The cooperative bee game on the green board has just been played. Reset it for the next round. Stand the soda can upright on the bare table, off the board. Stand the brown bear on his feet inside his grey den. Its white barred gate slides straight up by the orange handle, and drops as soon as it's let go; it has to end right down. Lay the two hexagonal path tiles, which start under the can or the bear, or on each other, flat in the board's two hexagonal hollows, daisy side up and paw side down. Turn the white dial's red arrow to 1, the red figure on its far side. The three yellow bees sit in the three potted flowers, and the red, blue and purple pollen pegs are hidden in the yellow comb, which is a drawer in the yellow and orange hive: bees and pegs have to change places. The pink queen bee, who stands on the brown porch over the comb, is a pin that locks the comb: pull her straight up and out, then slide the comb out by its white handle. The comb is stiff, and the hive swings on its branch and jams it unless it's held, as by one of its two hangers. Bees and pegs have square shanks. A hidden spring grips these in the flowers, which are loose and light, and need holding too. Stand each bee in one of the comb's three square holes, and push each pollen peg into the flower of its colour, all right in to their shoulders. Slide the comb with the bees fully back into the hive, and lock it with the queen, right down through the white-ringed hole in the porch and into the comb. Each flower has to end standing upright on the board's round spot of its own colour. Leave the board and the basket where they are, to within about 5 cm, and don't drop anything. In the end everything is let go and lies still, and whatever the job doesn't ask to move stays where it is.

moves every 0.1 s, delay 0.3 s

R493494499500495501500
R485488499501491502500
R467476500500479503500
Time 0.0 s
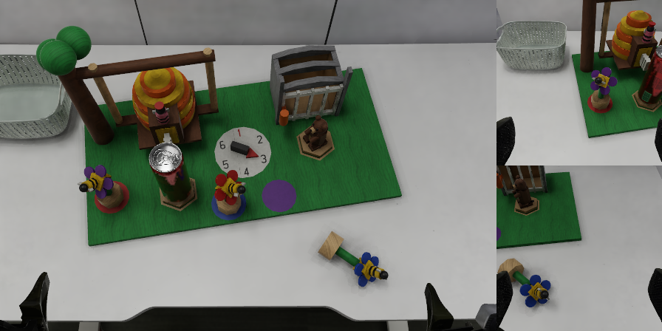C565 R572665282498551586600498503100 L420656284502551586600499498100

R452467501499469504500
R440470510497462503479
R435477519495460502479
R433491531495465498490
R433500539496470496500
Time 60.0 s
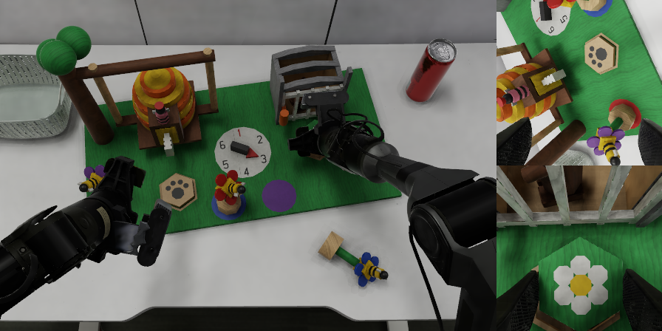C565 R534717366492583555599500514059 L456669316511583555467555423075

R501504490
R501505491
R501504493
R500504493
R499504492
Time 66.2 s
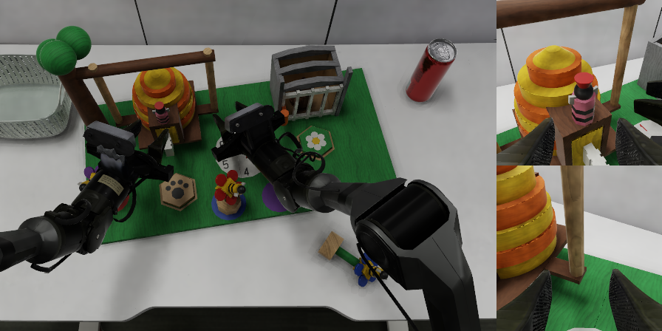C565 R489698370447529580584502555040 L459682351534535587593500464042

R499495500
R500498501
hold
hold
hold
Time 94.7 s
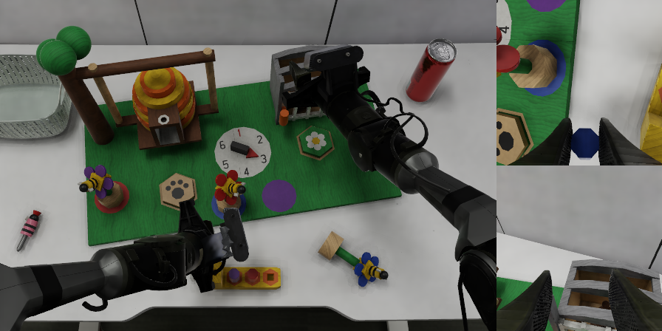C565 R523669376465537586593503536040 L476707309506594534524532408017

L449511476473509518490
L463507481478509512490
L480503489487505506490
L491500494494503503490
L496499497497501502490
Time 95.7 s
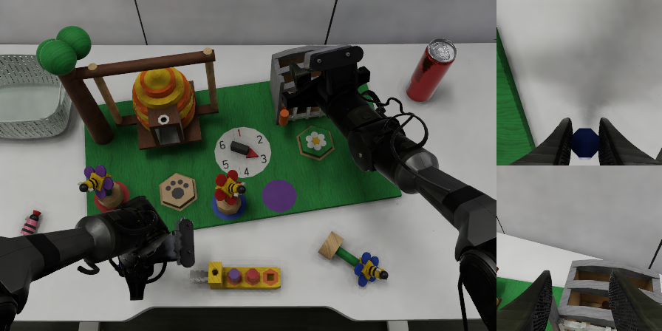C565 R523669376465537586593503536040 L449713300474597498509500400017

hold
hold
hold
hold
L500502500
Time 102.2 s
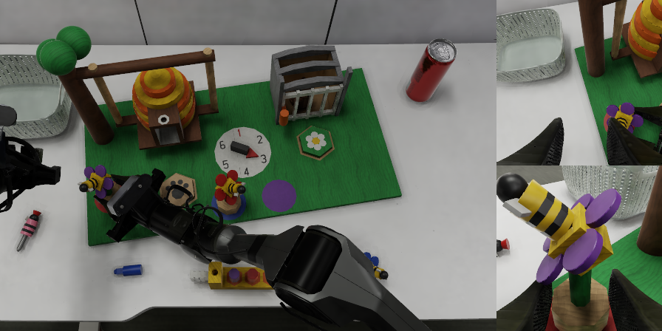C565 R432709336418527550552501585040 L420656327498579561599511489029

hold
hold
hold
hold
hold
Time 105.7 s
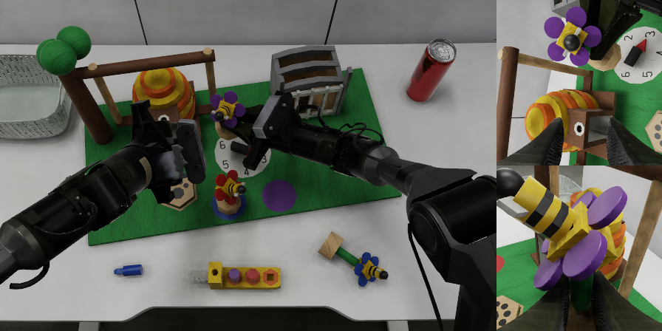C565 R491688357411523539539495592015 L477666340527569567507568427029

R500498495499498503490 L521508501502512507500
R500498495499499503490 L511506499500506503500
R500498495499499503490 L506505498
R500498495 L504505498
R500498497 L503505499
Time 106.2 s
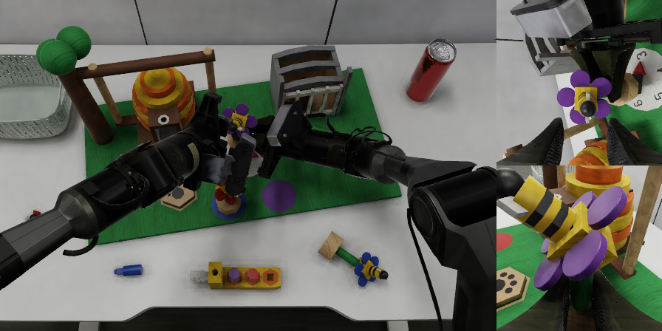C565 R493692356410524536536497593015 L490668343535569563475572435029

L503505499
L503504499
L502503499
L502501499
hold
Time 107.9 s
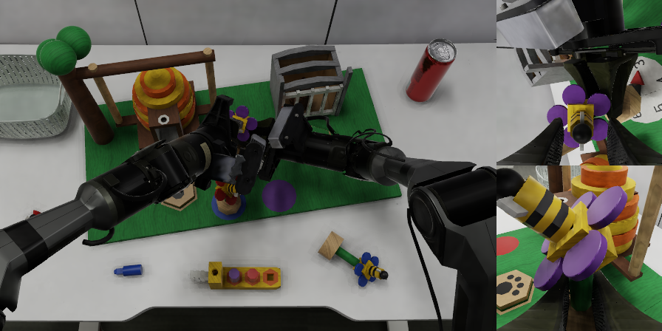C565 R493692354409522534535499594015 L494675346536570562474571435029

L498500504
L497499503
L497499503
L497499503
L497499503
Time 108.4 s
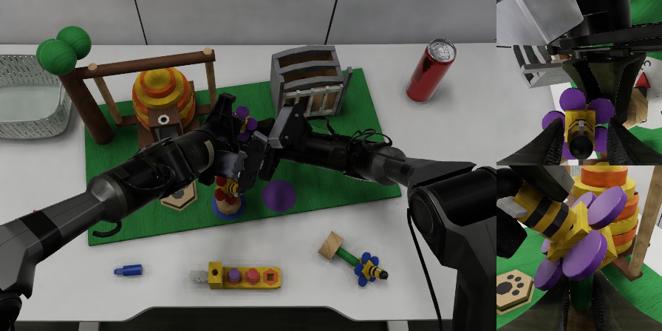C565 R493692354409522534535499594015 L495677348537569562475572435029

L498499502
L499499501
L499499501501499500470
L500500501501499500470
L500500500500499500483
L499500499500500500483
L499501499500500500483
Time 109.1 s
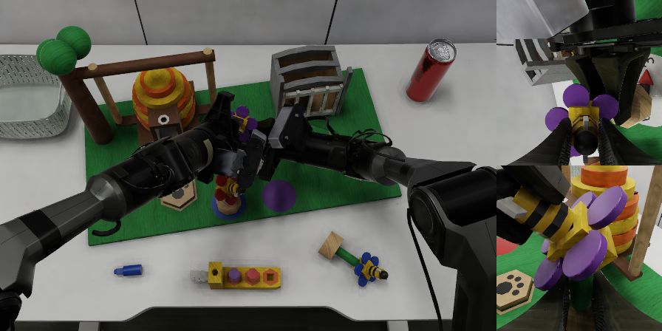C565 R493692355409522534535499594015 L494677349536568564475573436017

L499499498
L498497496
L497493491
L496489486
L493485483
R502503502 L493482480
R503503503 L496483471494497499490
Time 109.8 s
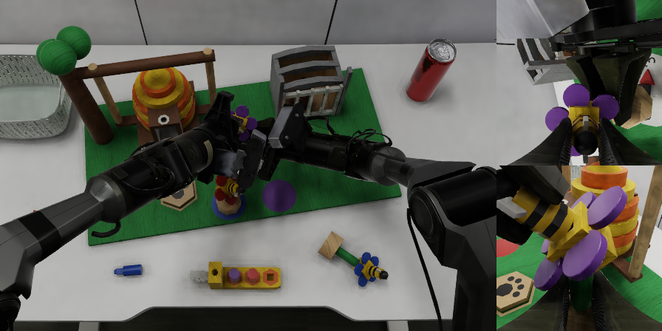C565 R492691354408521533534499594015 L494676348536568564475573436017

R502502502 L499488463488494499490
L507502447477490498490
L514511436469487497490
R498500499 L521525431464486498490
R498500499 L525535430462487500490
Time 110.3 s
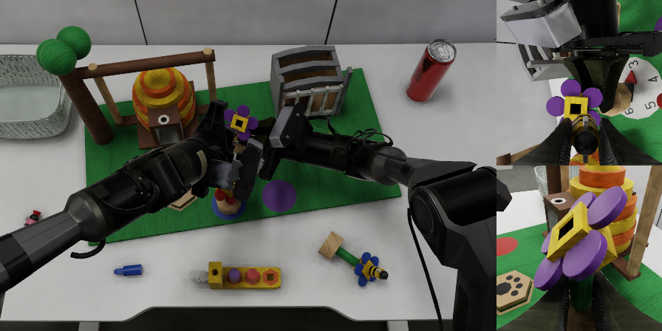C565 R493692355409522535535499594015 L493671337533574558479566428017

L527549435464489503490
L526558439466490505490
L523560446471491506490
L521560452475491507490
L515547463482493506490
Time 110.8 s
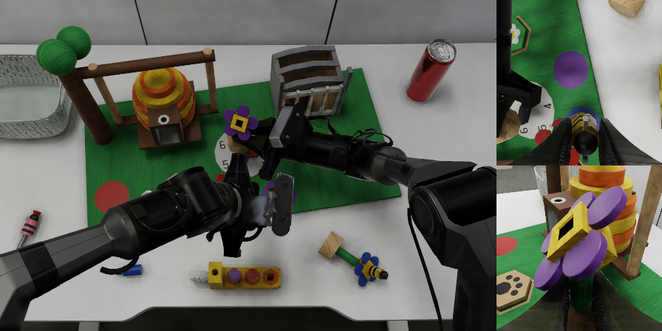C565 R493692355409522535535499594015 L502683313526593526493529405017

L510535472487495505490
L506518483493498502490
L504507491497499500490
L503501495
L503500495
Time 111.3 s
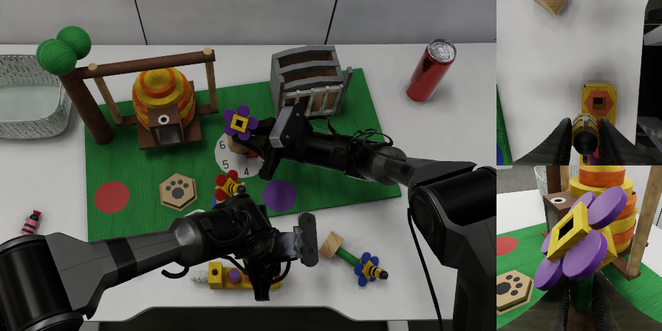C565 R493692355409522535535499594015 L507705298515599501502501400017

L502501495
L501501495
L501500496
L500501497
hold
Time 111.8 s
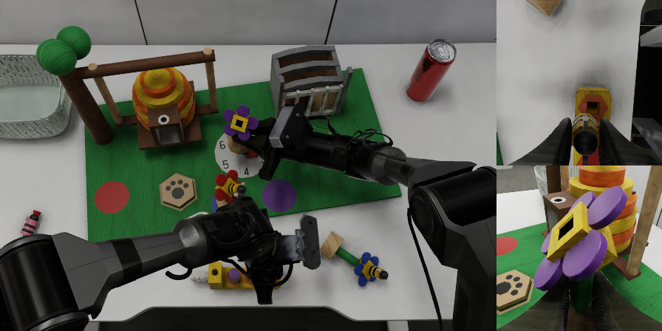C565 R493692355409522535535499594015 L508705297515599501503500400017

hold
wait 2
L499503499
L500504499
L500508498
L500511497
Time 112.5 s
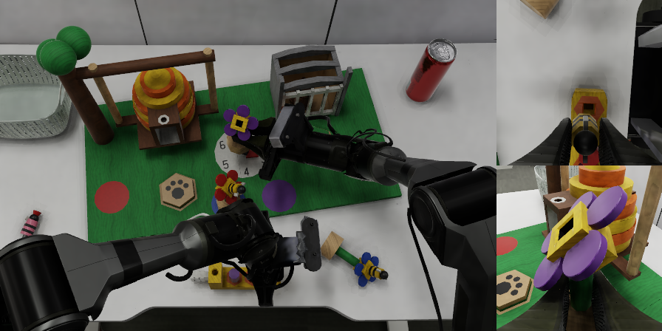C565 R493692355409522535535499594015 L508705296515599500503500400017

L500511497
L500509498
L500506499
L500503499
L500502499
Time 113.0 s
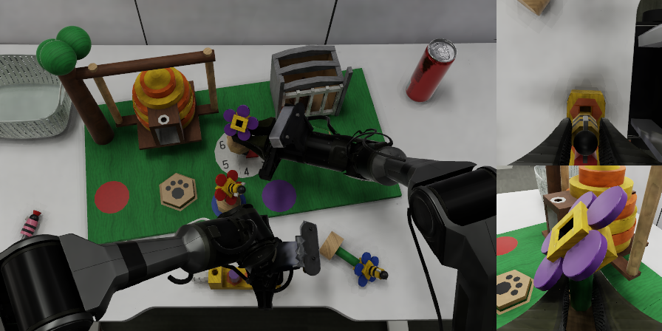C565 R493692355409522535535499594015 L508708296516599500503500400017

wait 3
L499502500
L499502500
L500505500
L500507501
L500508501
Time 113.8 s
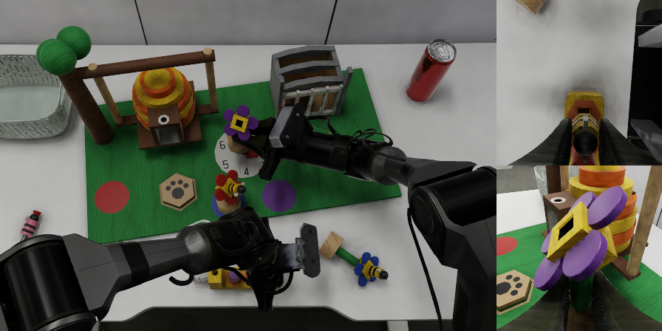C565 R493692355409522535535499594015 L508709295515599500503500400017

L500508500
L500508501
L499508500
L499508501
L499507501
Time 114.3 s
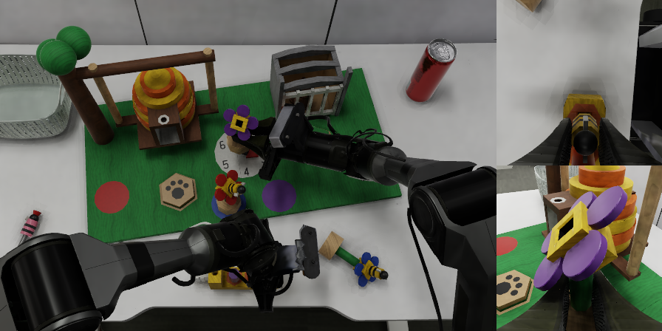C565 R493692355409522535535499594015 L509712295516599500503500400017

L499506501
L499505501
L500500500
hold
hold
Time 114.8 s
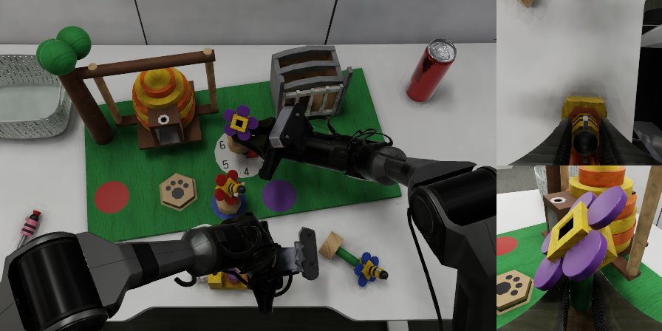C565 R493692355409522535535499594015 L509714295516599500503500400017

hold
L500501500500500500514
L500501500500500500510
L500501500500500500507
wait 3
L500495500
L500490500
L496480500
L492470500500501501500
L476470500500502504500
L462476502501502507500
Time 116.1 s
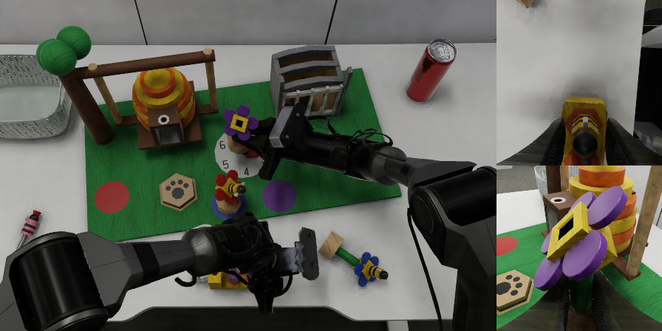C565 R493692355409522535535499594015 L508713295516599500503500400027

L457486503501502508500
L458493503501502508500
L472496503500502505500
L485496503501502503500
L493496502
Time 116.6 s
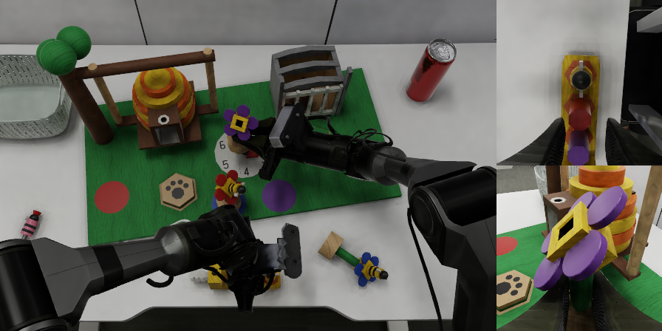C565 R493692355409522535535499594015 L497705294509600499502499400027

L496495502
L496495502
L497495502
L497497501
L498498501
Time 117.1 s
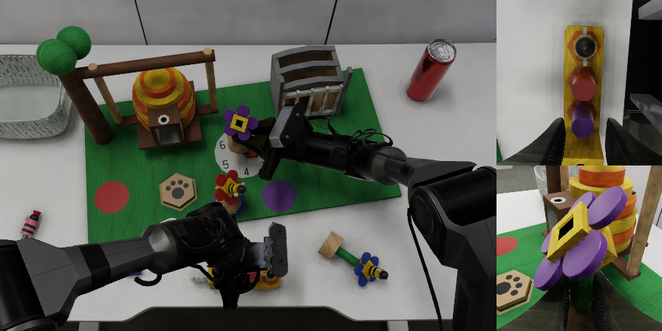C565 R493692355409522535535499594015 L494705295507600499501499400027

hold
hold
hold
hold
L500505500
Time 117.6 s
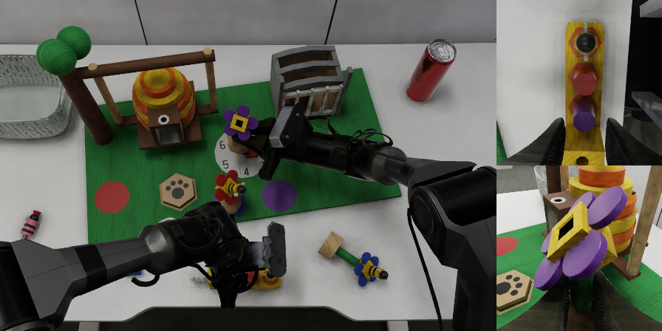C565 R493692355409522535535499594015 L493704295507600500501500400027

L500510500
L499519501
L500527501500501499500
L500527501
L501523501
L502515501
L502509501
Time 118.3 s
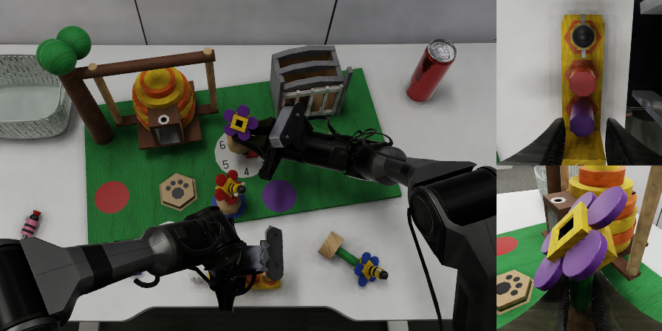C565 R493692355409522535535499594015 L492710295506600500499500400027

L502506500
L501505500
L501505500
L501505500
L501504499
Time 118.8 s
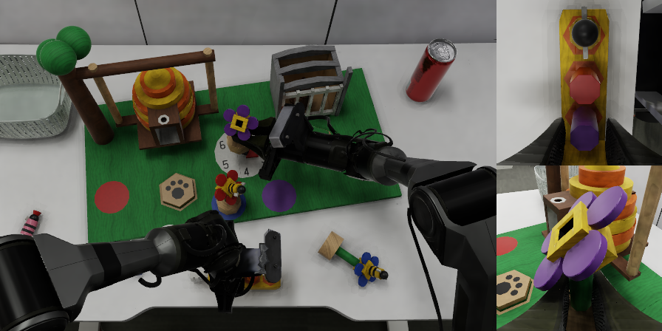C565 R493692355409522535535499594015 L492713295506600500499501400027

L501502499
L501501499500500500473
L500501500500500500473
L500501500500500500483
L500500500500500500483
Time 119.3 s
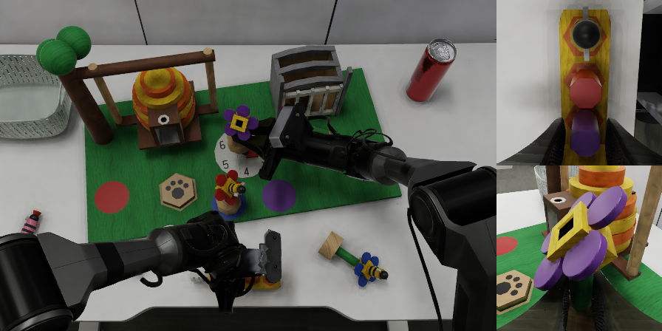C565 R493692355409522535535499594015 L492714295507600500499500400022

L500500500500500500483
L500498500
L500495500
L500489500
L500483500
L501476500
L501471501
L501465509505502499490
L501460516508503498490
L498451531516506497490
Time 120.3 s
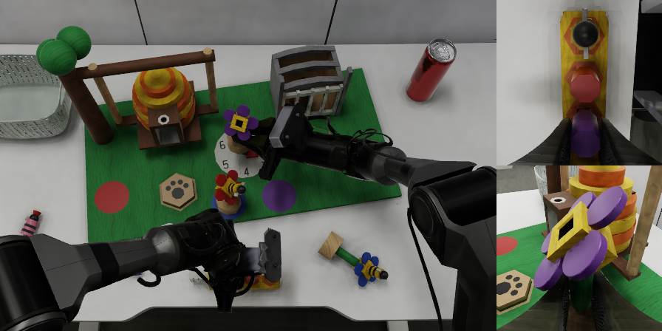C565 R493692355409522535535499594015 L492710295506600500499500400017

L494444543523509496490
L491440553529511496490
L489439559532512497490
L492442565534513497490
L497444569536513496490
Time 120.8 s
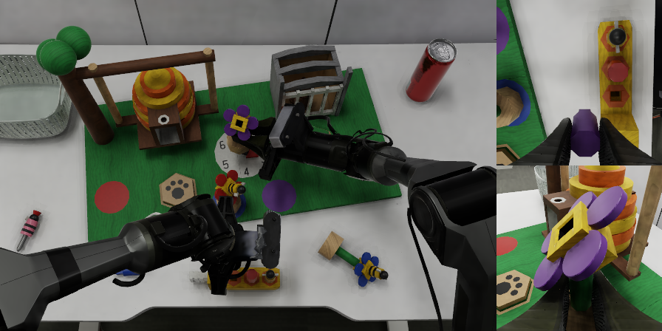C565 R493692355409522535535499594015 L491693306511598519491520402017

L505452570534513496490
L511458570532512496490
L512468556524510497490
L512478542517508498490
L508486524510505499490
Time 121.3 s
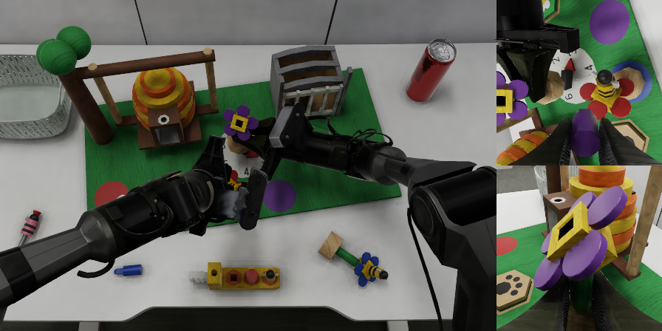C565 R493692355409522535535499594015 L490676332522580556477560423017

L506489513506503499490
L504490507504501499490
L503490505503501499490
L503490504503501499490
L503490504503501499490
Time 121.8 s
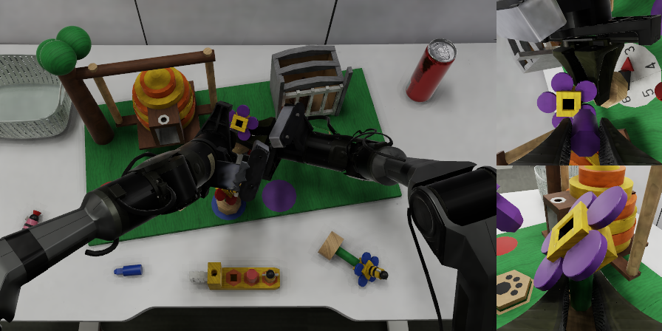C565 R493692355409522535535499594015 L492674342526573564473569433017

L503492503
L502494502
L501496501
L500498500
hold
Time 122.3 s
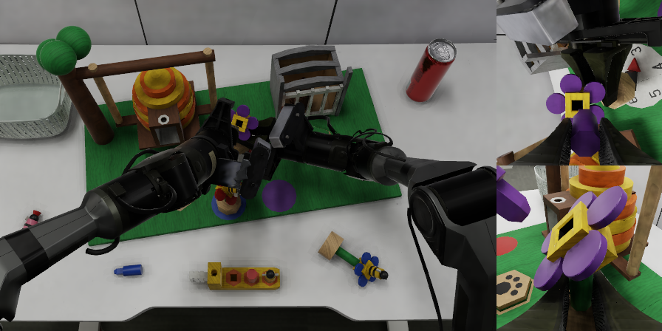C565 R493692355409522535535499594015 L493672343527571565472570435017

hold
L500500501
L500501503
L501502505
L502504507
L501506507
L501506505
L501505503
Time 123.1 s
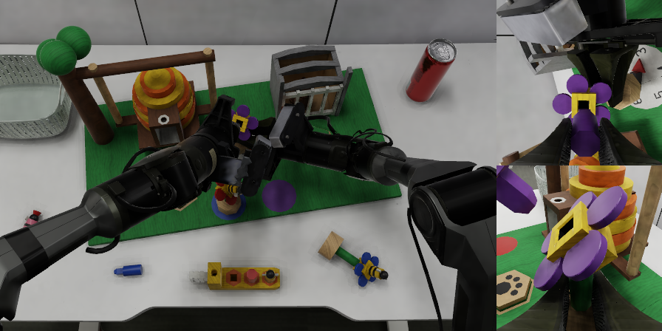C565 R493692355409522535535499594015 L493671344528570566473571435017

L501504501
L501503501
L500503501
L500503501
L500503500
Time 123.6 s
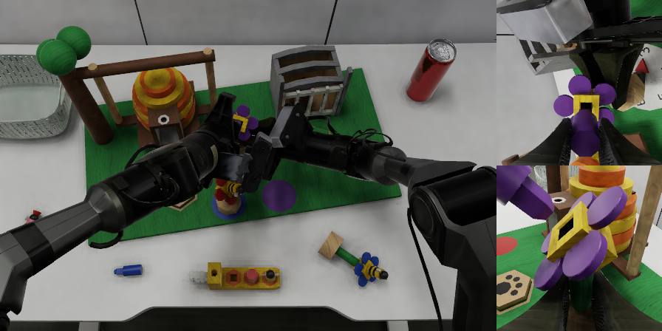C565 R493692355409522535535499594015 L493672345528570566473571435017

L500502500
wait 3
L501501500
L500501501
L501503503
L501504504
L502505505
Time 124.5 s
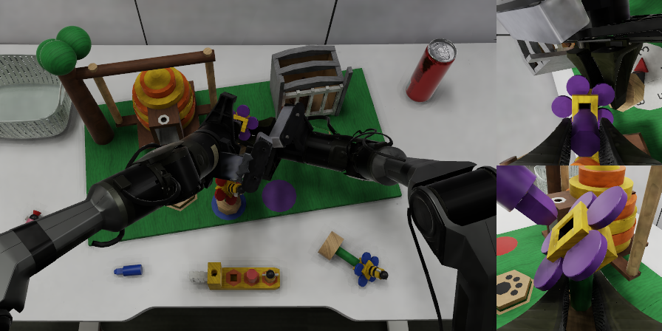C565 R493692355409522535535499594015 L493673346527571565472571435017

L502506506
L502505506
L501505506
L502505506
L502505506
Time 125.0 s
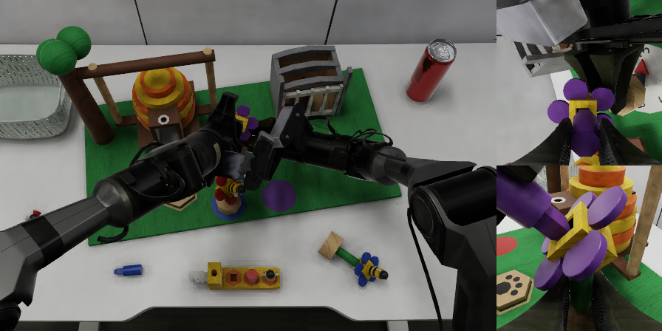C565 R493692355409522535535499594015 L494675347528571565472570435017

L502506506
R499498499 L503506507
R498497498 L502506508
R497496497 L502507508
R496495496 L501508508
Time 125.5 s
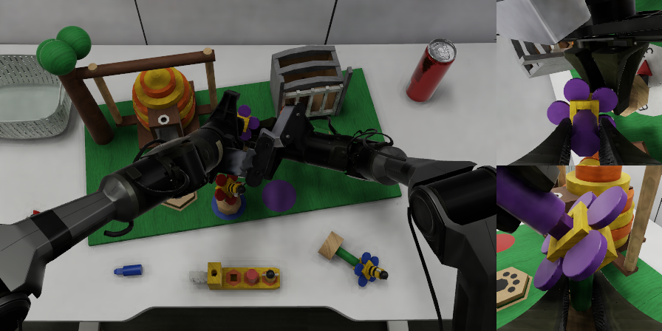C565 R494693356410524536537500593015 L495677349528571565472570435017

R497495497 L501507507
R497495497 L501506506
R496496496 L500507506
R495496495 L499507505
R495496495 L499507505
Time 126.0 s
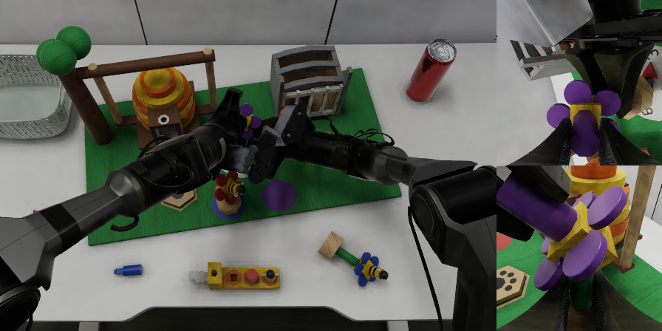C565 R495693356410524537538500593015 L496678351528570565472571435017

R495496495 L499506504
R495496494501497501490 L498506504
R495496494501497501490 L500500500500500500490
R495496494501497501490
R495496495
R495496495
R495496495 L498500499
R495496495 L497500497
R496496495 L496499496
R496497496 L496499495500499501490
R497498497501499500524 L497500496
R498499498501499499524 L497501498
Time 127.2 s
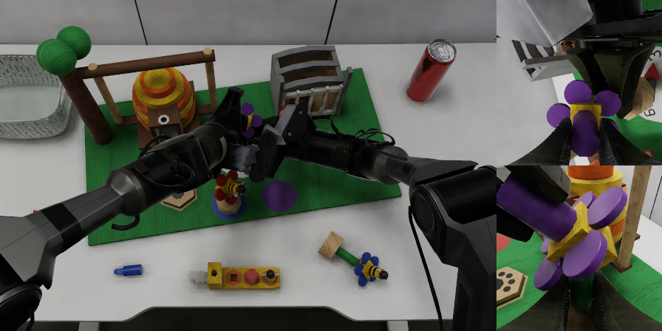C565 R495693356410523537538501593015 L496678351528570565472571435017

R500500499501500499517 L497501499
R507504506499503498500 L498502498
R507504507499503499500 L498502498
R507504506499503499500 L498502498
R506503506500503499500 L499502498
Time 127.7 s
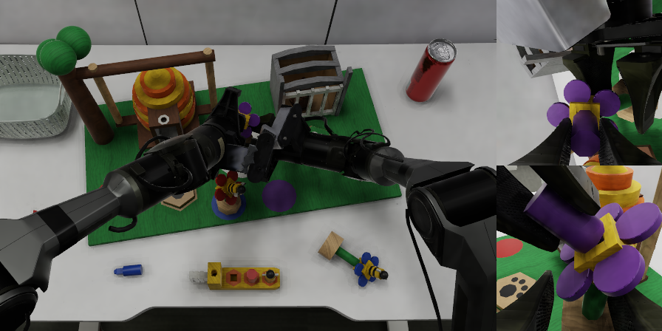C565 R492691354408521533534500594037 L495677351528570566473571435017

R510503504500503499500 L498501498
R513502503 L498501499
R520500499 L498501499
R526499496
R530500493
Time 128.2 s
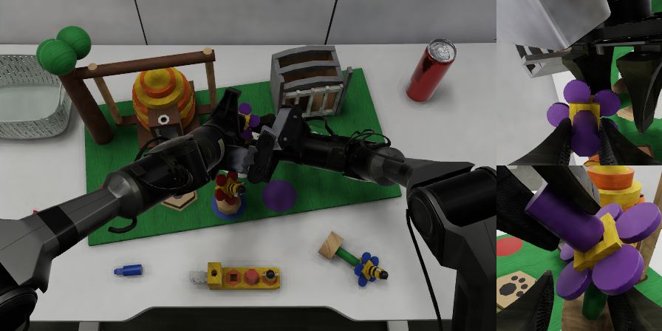C565 R493691353408522533534498594037 L495678351527570566473571435017

R530501492497501499500 L500498501
R525503494497501498500 L500498501
R520506495497501498500 L500498501
R520504503497505497500 L501498501
R523500510498510497500 L501498501
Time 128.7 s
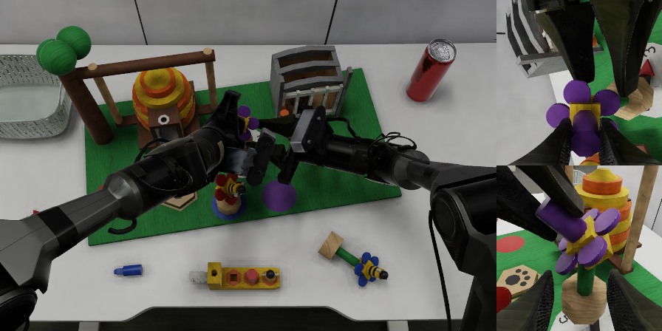C565 R502687351408520534534496594037 L495678350527571565472571435017

R537489523500519494500 L508502494500502499490
R550482534502527491500 L515506488500504499490
R563476543503533489500 L530515472499508498490
R569474546503536489500 L544524458499512497490
R570475544502537489500 L546529455498513496490
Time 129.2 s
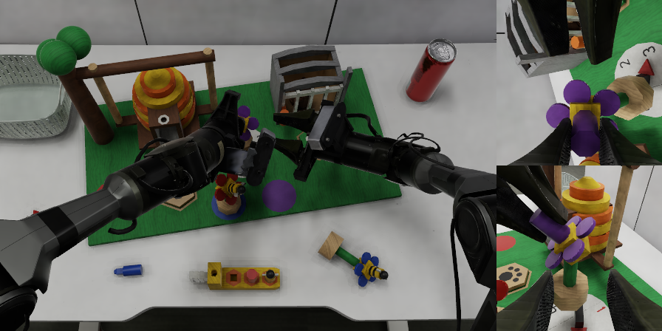C565 R512679354414522546545490589037 L495679350527571565472571435017

R569477542502536490500 L542531458498512496490
R556485533500529492500 L528527472498508497490
R545490525499522494500 L516524483499505498490
R529499516498514497500 L508521492
R518505510497509498500 L504521495
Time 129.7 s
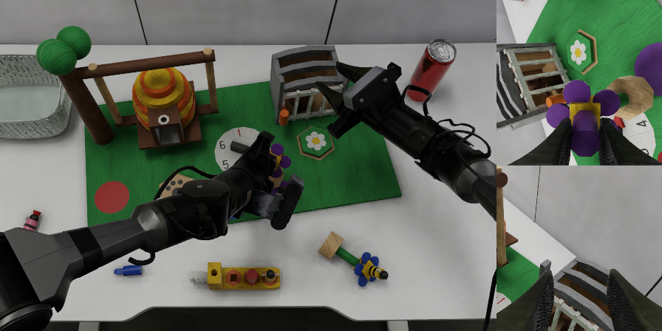C565 R536664370445525580576474560037 L510688334539570560465571439017

R512508506496506499500 L503517496
R510508505496505500500 L503514495
R509508505497504500500 L502510496
R509508505497504500500 L502507496
R508507504497503500500 L501506495
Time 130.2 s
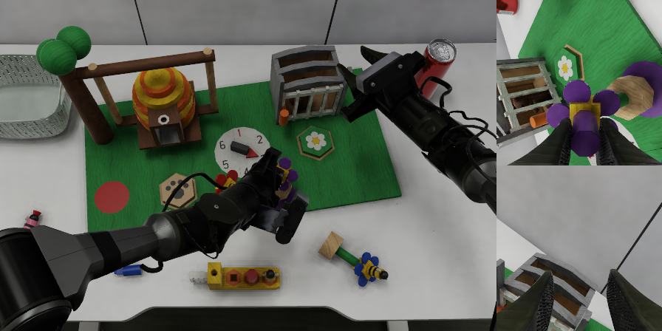C565 R541662372453526584580471553037 L511694333541569560465572440017

R506507503497502500500 L501506496
R503506502 L501506496
R500505501 L501506496
R499503500 L501505496
L501504496
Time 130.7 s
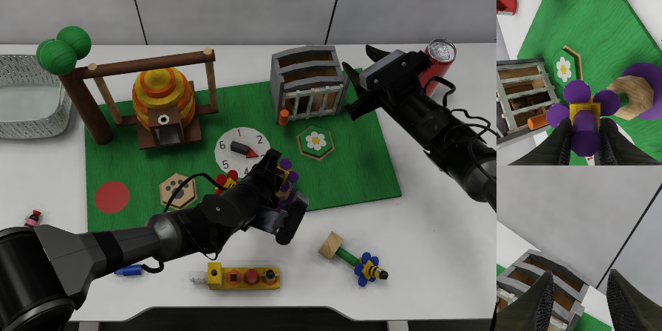C565 R543663373456528586581472551037 L512694333541569560465572440017

L501504497
L501504497
L500504498
L500504498
L500503498
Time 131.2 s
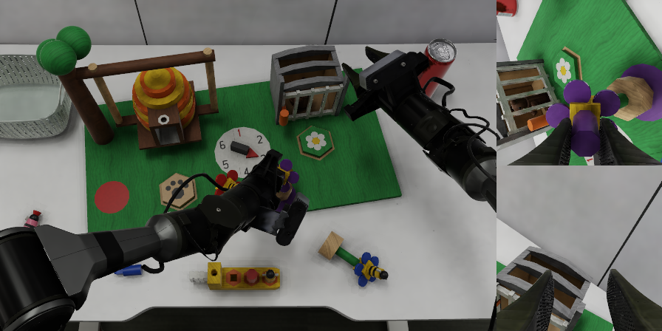C565 R543664373456528585581473551037 L512694333541569559465572440017

L500503498
L500503498
L500503499
L499503499
L500502499
L500502499
L500502499
L500502499
L500502499
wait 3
L499501498499500500490
L499501497498500499490
L498502496
L498502494496500498490
L498503494496500498490
L498504495497500498490
L498504495497500498490
L499504495497500499490
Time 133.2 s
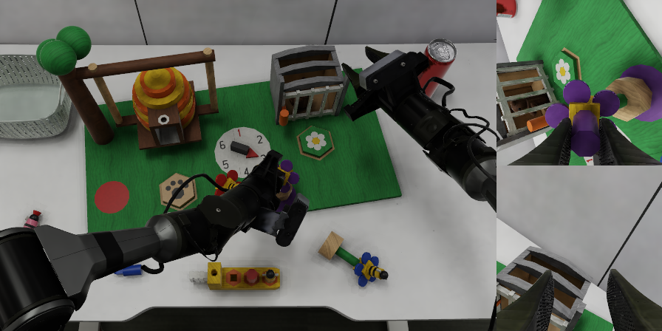C565 R543664373456528585581473551037 L512694333542569559465572440017

L499503495
L499504495
L498504495
L499504496
L499504496
